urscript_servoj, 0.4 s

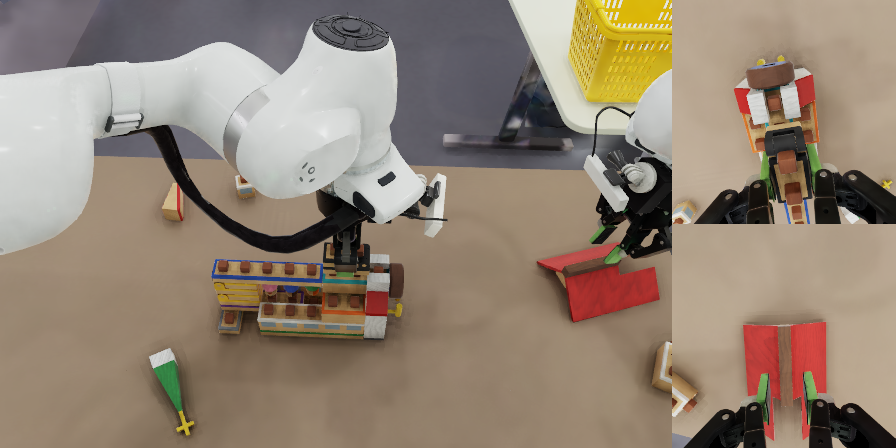R joints -4 4 -4 -123 16 120 -123, 523 -420 103, -8 24 -97, 95 31 0, 34. L joints -29 14 -16 -101 4 115 45, 448 -26 159, 0 0 -100, -100 1 0, 32. Camera 12 -32 778, 62 3 -78, 4 -100 0
servoj([-0.0663, 0.0722, -0.0612, -2.1405, 0.2767, 2.0965, -2.1442]) # right
rq_move(157) # right
servoj([-0.5068, 0.2395, -0.2878, -1.7706, 0.0743, 2.0102, 0.7807]) # left
rq_move(162) # left

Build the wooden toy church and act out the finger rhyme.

servoj([-0.0703, 0.0818, -0.0578, -2.1390, 0.2825, 2.1067, -2.1496]) # right
rq_move(156) # right
servoj([-0.5088, 0.2482, -0.2848, -1.7763, 0.0786, 2.0276, 0.7799]) # left
rq_move(255) # left
